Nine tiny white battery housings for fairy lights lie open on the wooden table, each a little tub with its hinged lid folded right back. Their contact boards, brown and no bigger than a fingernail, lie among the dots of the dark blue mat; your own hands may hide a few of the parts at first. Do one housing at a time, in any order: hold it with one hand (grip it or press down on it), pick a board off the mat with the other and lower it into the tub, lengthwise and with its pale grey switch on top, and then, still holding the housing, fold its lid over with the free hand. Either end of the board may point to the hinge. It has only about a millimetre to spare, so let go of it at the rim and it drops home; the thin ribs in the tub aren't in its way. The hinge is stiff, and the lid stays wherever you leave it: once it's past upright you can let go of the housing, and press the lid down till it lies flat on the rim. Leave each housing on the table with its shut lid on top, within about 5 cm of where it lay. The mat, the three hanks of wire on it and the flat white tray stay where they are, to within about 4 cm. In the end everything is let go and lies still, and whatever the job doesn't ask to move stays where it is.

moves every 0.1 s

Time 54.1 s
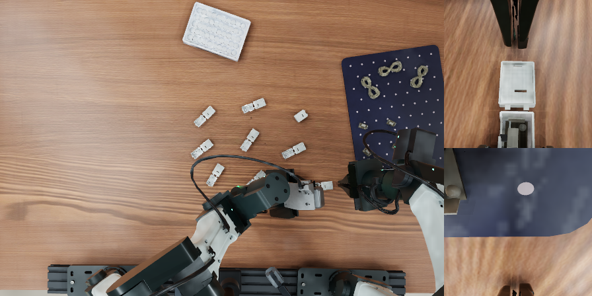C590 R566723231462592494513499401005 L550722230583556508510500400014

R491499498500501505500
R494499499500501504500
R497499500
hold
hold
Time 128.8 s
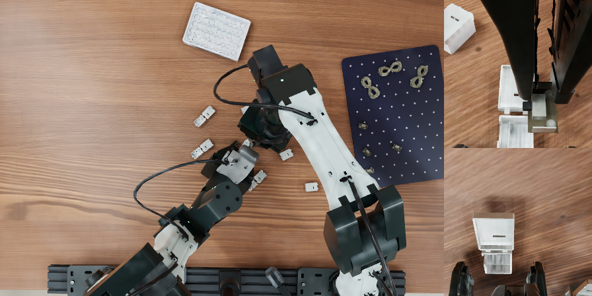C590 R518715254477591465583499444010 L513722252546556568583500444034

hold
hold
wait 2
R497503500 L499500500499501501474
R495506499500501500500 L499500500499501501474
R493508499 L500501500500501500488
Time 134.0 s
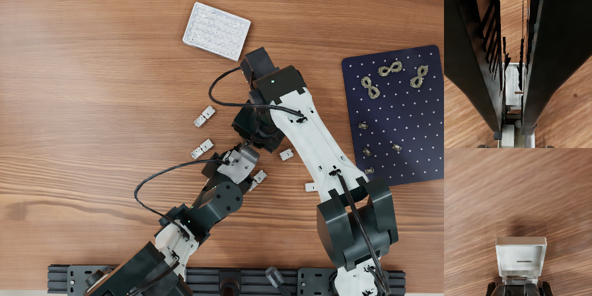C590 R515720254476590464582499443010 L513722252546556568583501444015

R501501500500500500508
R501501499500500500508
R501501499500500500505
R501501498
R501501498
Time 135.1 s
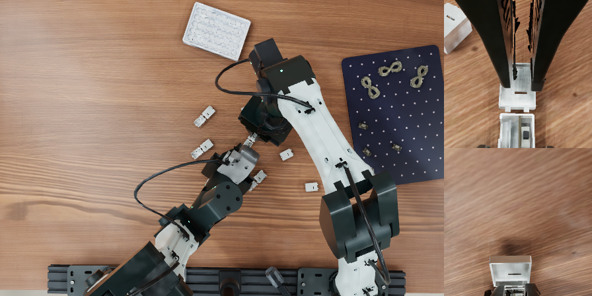C590 R519719259477590463582497442009 L513722252547556568582500443015

R521497526
R515503518502499501500
R508509512
R501510505
R497510500500498500500
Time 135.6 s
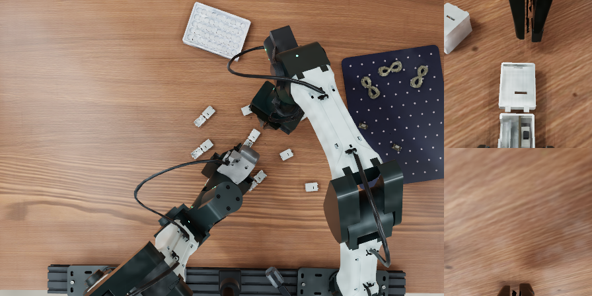C590 R524721264476590464582499442005 L513722252547556568582500443015

R494508498
R491508498500499500500
R492506498
R493503496
R496502496
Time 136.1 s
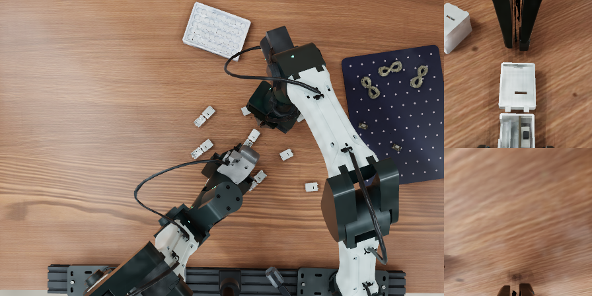C590 R522722264476591465582500443005 L513722252547556568582500443015

R498502496
R498502496
R498502496
R498502496
R499502497
R500502497
R501502498
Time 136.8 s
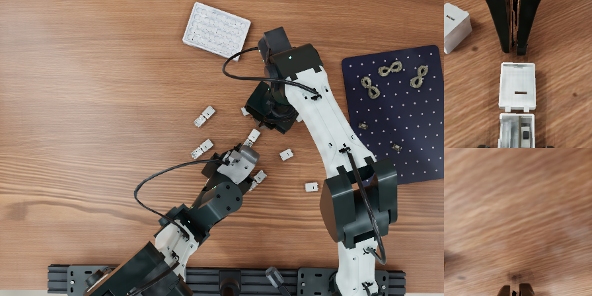C590 R521722264476591465582500443005 L513722252547556568582500443015

R501502498
hold
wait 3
R502487504502500500500
R505474507503501501500
R498471499503501502500
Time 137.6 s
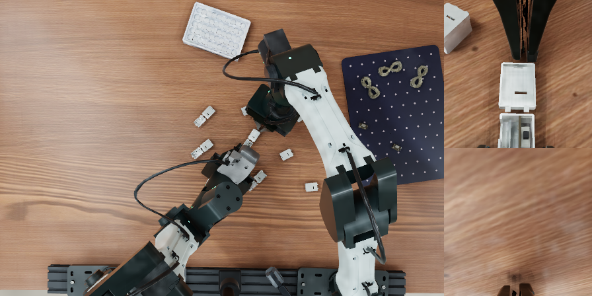C590 R522722262477590462582497443005 L513722252547556568582500443015

R489468493505500504500
R486472483506500504500
R484478472505500503500
R486488476503501502500
R488494485502502502500
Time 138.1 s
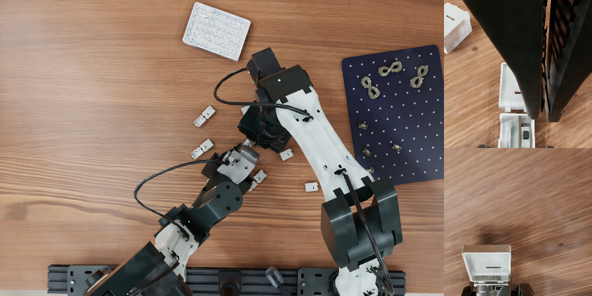C590 R518720253478590463583497445005 L513722252547556568582500443015

R491498495502502502500
R493499498
R493499498
R494499497
R494499497
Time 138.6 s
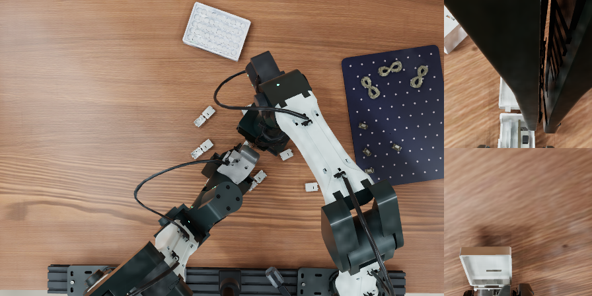C590 R518721253478591465582498443005 L513722252547556568582500443015

R494499497
R494499497
R494499497
R494499497
R494499497
R494499497
R494499497
R494499497
R494499497
R494499497
R493502497498499501500
R492505497497499500500
R490505499
R487505501
R486502502
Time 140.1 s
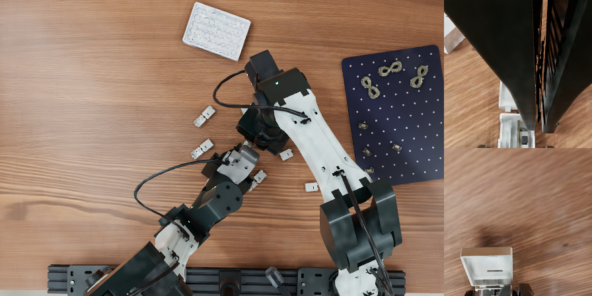C590 R517721253478590463582496442005 L513722252547556568582500443015

R484500504501499502500
R483500505502499503500
R483499505502499503500
R484498504502499504500
R486499504501499503500
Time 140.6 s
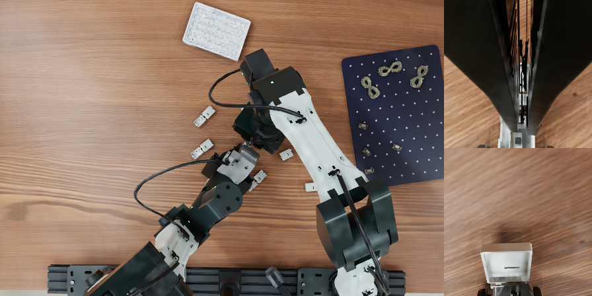C590 R516720254479591464582496442005 L513722252547556568582500443015

R487499503501499503500
R488499503501499503500
R489499503501499503500
R490499503501499503500
R491499502500499503500
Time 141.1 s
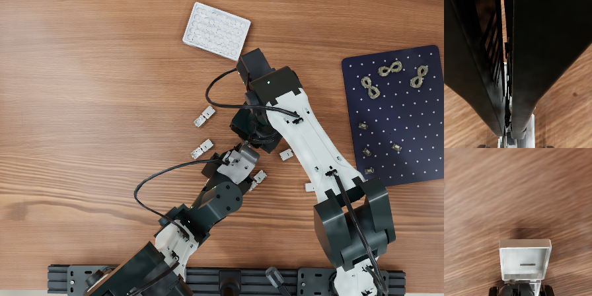C590 R514720254479591465582497443005 L513722252547556568582500443015

R494499501
R494499501
R495499501
R495499501
R495499501
R495499501
R495499501
R495499500
R495499501
R495499501
R495499501
R496499500
R496499500
R495498501
R495498502
